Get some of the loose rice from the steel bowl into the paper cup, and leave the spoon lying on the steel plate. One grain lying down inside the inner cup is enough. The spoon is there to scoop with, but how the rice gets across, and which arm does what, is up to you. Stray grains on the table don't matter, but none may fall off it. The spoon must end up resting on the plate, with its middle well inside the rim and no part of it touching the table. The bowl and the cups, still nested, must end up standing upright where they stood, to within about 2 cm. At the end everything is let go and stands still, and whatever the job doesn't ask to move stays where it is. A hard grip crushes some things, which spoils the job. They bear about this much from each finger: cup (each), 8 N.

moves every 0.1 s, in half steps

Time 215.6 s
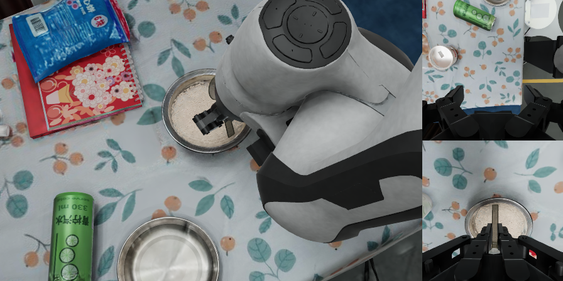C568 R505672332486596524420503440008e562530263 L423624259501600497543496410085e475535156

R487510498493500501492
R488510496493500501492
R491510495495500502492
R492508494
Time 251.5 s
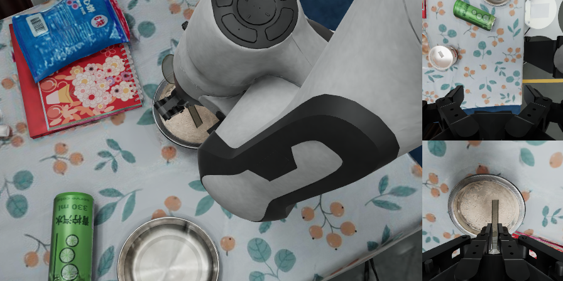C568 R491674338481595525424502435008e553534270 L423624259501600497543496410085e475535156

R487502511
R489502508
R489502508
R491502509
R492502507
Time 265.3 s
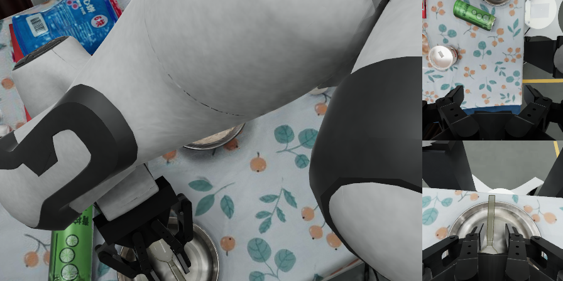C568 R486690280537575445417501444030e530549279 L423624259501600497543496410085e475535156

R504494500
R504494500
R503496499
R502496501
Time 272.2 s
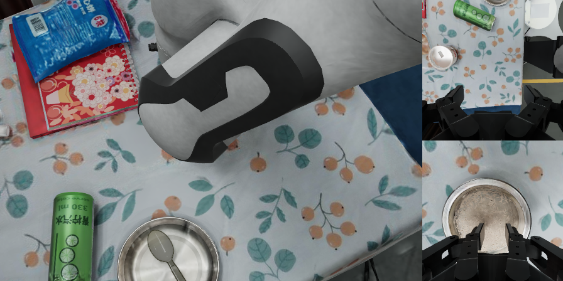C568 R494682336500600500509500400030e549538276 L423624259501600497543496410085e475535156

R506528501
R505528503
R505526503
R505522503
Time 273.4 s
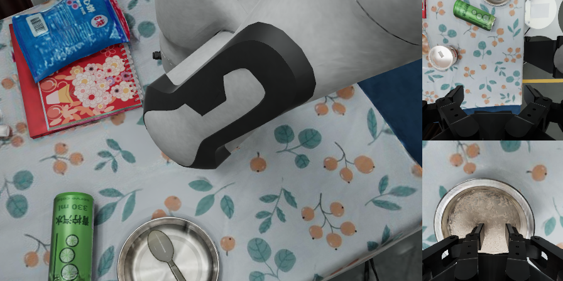C568 R495687336499600500509500400030e548540279 L423624259501600497543496410085e475535156

R504506502
R503506499
R501506498
R502506496
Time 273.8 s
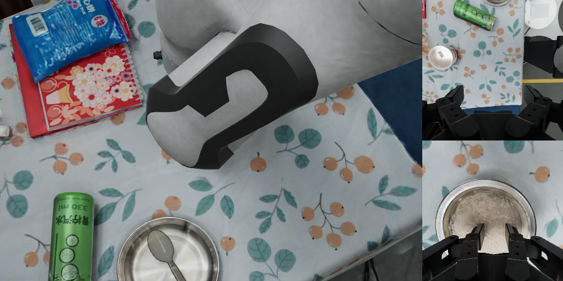C568 R495687337500600501510501401030e548540280 L423624259501600497543496410085e475535156

R502506496
R502506496
R502506496
R502506496
R502506496
R502506496
R502504496501502498494
R502502496501502498494
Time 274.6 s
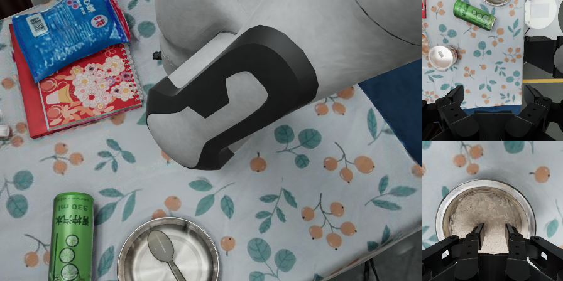C568 R495687337500600501510501401027e548540279 L423624259501600497543496410085e475535156

R502502496500502500470
R502504496500502500476
R502504496500502500478
R503504495500502500493
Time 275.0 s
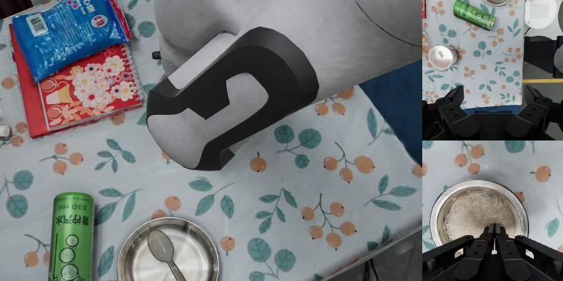C568 R495687337500600502510502401001e548540279 L423624259501600497543496410085e475535156

R503504495
R503504495
R503504495
R503504495
R503504495
R503504495
R503504495
R503494495
R503484495
R503466495
R503448495
R504448493
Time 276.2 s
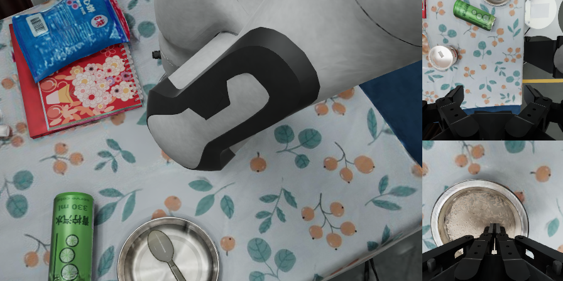C568 R495686337500600502510502400001e548539279 L423624259501600497543496410085e475535156

R504452493
R502458492
R503466490
R502472487
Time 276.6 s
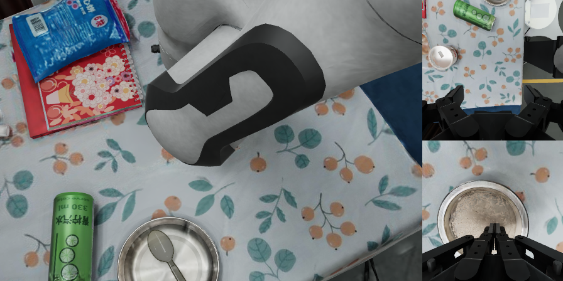C568 R495684338500600503510503401001e549538277 L423624259501600497543496410085e475535156

R502472487
R501474489
R498478490
R499486493
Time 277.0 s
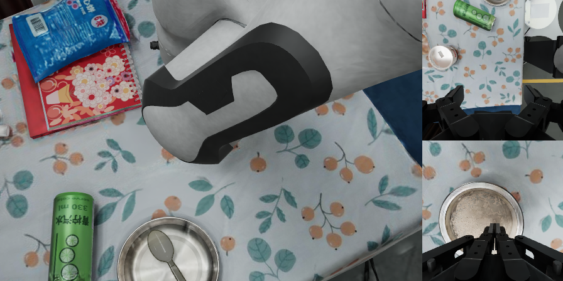C568 R495681337501600502509502400001e550537275 L423624259501600497543496410085e475535156

R500496496
R502504501
R501508503
R500508504
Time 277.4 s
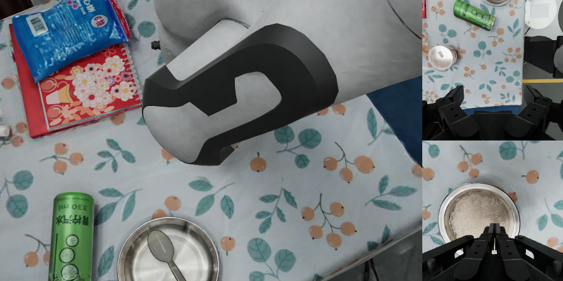C568 R495679336500600502508502400001e551536274 L423624259501600497543496410085e475535156

R497506505
R495506504
R495506502
R495506502
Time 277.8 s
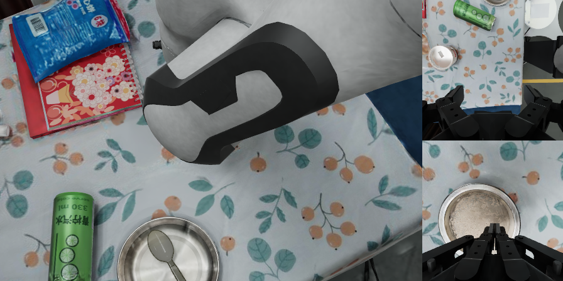C568 R496680336500600502509501400001e551536274 L423624259501600497543496410085e475535156

R494506504
R495506504
R495504506
R495502506
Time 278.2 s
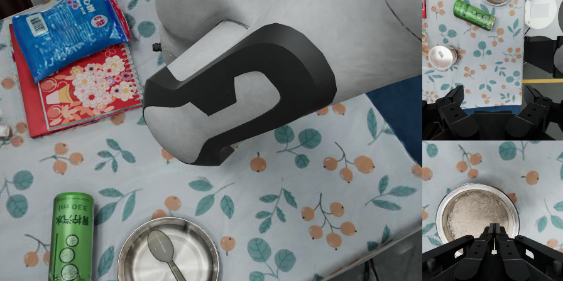C568 R496680336500600501509501400001e551536274 L423624259501600497543496410085e475535156

R495500506
R496500507
R498500504
hold
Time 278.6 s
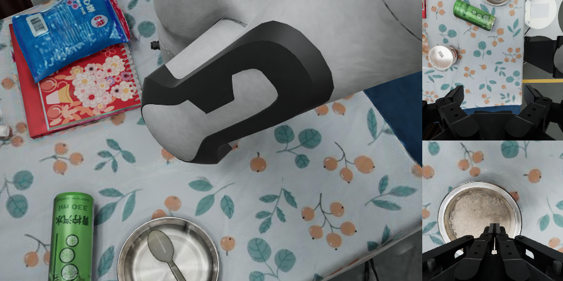C568 R495680336500600501509501400001e550537275 L423624259501600497543496410085e475535156

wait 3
R501506512
R500512522
R500520531
R500526538
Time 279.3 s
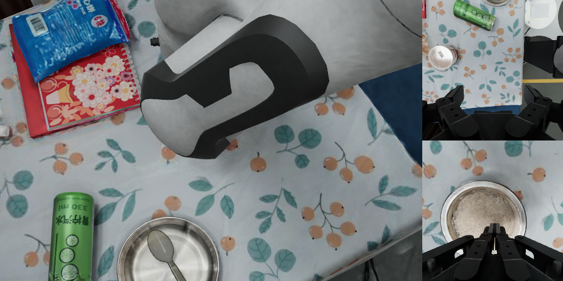C568 R495681338499600501509501400001e550538277 L423624259501600497543496410085e475535156

R503530533
R502530526
R502528517
R503522513
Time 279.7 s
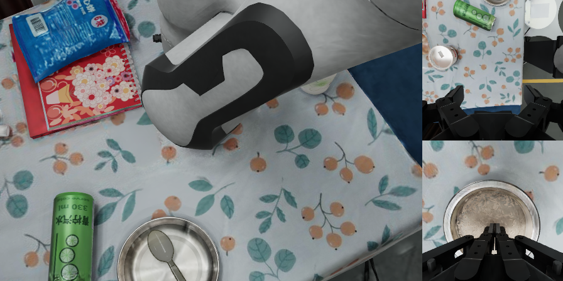C568 R495686341499600501508501400001e548540281 L423624259501600497543496410085e475535156

R503516508
R504510506
R507504504
R509504500
R512504495
R515504492
R517504489
R519504485
R522504480
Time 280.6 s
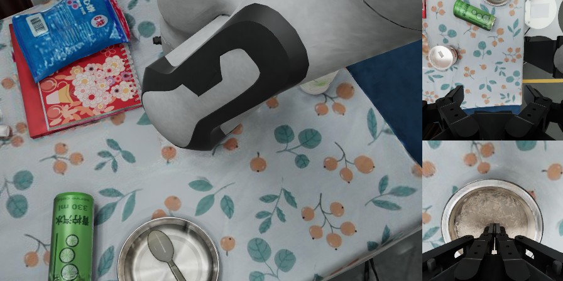C568 R494687342499600500508501400001e547541282 L423624259501600497543496410085e475535156

R525502477
R527502473
R529502470
R529504470500496496499
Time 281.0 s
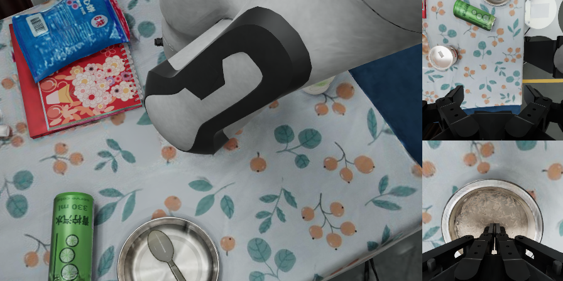C568 R494687341498600502508502400001e547541282 L423624259501600497543496410085e475535156

R529504470498496495499
R528504472498496495499
R527504473498498495499
R527504473498498495499
R527504473498498495499
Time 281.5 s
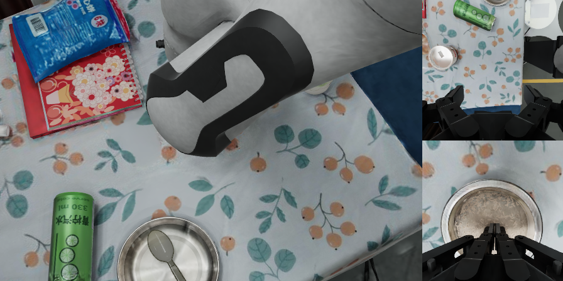C568 R495687341498600501508502400001e548541281 L423624259501600497543496410085e475535156

R526504475498498495499
R522504480
R521504481
R517504484
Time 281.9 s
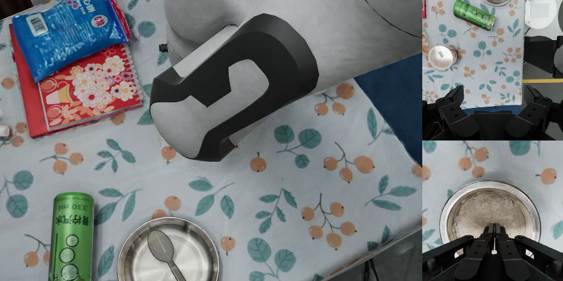C568 R496687339498600501508501400001e548540281 L423624259501600497543496410085e475535156

R515502488
R514502489
R514502489
R514502491
R514502491
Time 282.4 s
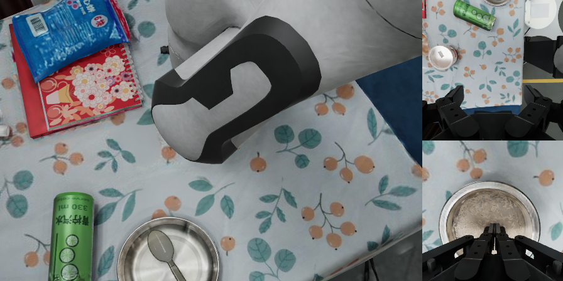C568 R497687339498600501509501400001e548540280 L423624259501600497543496410085e475535156

R511502492
R510502494
R509502496
R508502497
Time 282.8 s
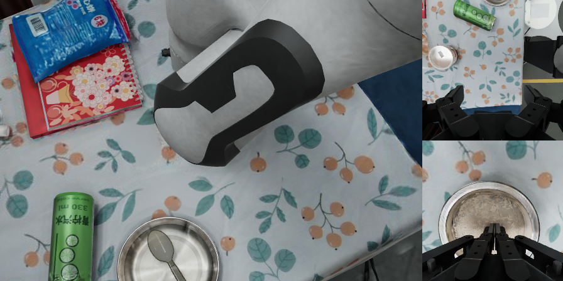C568 R497687338499600501510501400001e548540280 L423624259501600497543496410085e475535156

R505502498
R505502498
R504502500
R503502499
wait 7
R503492499501486498499
R503482499501470498499
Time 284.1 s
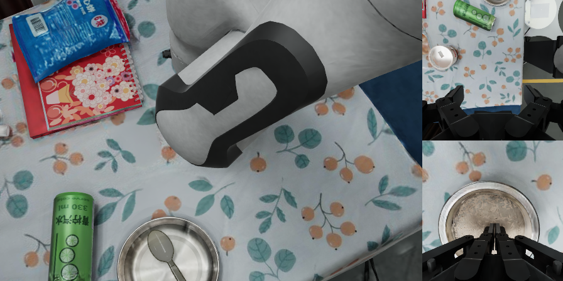C568 R498687338500600501513501401001e549539280 L423624259501600497543496410085e475535156

R501476498500456500499
R498472499500450500499
R493472501501448503514
R487472504501448503507
